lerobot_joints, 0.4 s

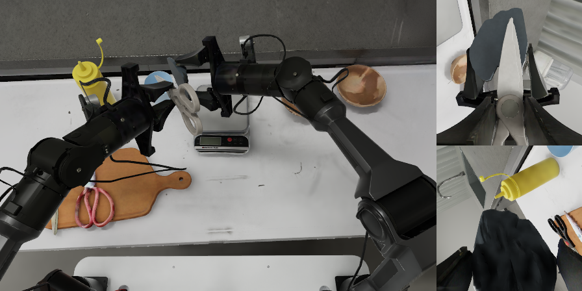R joints 26 105 -89 69 43 31, 394 64 271, 29 88 -38, -48 -22 -85, 74. L joints -26 67 -62 -20 26 -90, 320 90 333, 73 -53 -44, 54 4 84, 25. Camera -3 -4 863, 39 1 -92, -1 -100 -1
{"right_j1.pos": 26.0, "right_j2.pos": 104.8, "right_j3.pos": -89.2, "right_j4.pos": 68.7, "right_j5.pos": 43.0, "right_j6.pos": 30.6, "right_grip.pos": 74, "left_j1.pos": -26.2, "left_j2.pos": 66.8, "left_j3.pos": -62.4, "left_j4.pos": -20.0, "left_j5.pos": 26.1, "left_j6.pos": -90.0, "left_grip.pos": 25}

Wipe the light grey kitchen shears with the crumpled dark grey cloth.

{"right_j1.pos": 28.4, "right_j2.pos": 104.5, "right_j3.pos": -91.0, "right_j4.pos": 69.3, "right_j5.pos": 38.4, "right_j6.pos": 37.5, "right_grip.pos": 33, "left_j1.pos": -26.2, "left_j2.pos": 66.7, "left_j3.pos": -62.6, "left_j4.pos": -17.2, "left_j5.pos": 20.9, "left_j6.pos": -90.5, "left_grip.pos": 0}
